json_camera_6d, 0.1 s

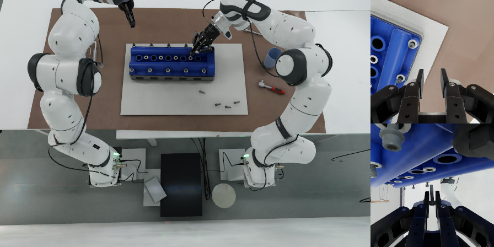R 38 -370 1160, -70 64 33, 59 77 -24, 12. L -273 -512 1139, -1 29 96, -38 -89 26, 27. Camera 1149, 0 -29 -96
{"right": {"position": [0.038, -0.370, 1.160], "rotation": [0.407, -0.026, 0.913, 0.589, 0.772, -0.241], "gripper": 0.012}, "left": {"position": [-0.273, -0.512, 1.139], "rotation": [-0.926, 0.359, -0.119, -0.379, -0.887, 0.264], "gripper": 0.027}}

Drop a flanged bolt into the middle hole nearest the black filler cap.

{"right": {"position": [0.038, -0.372, 1.166], "rotation": [0.416, -0.024, 0.909, 0.586, 0.771, -0.247], "gripper": 0.000}, "left": {"position": [-0.274, -0.512, 1.139], "rotation": [-0.926, 0.357, -0.119, -0.376, -0.888, 0.263], "gripper": 0.027}}
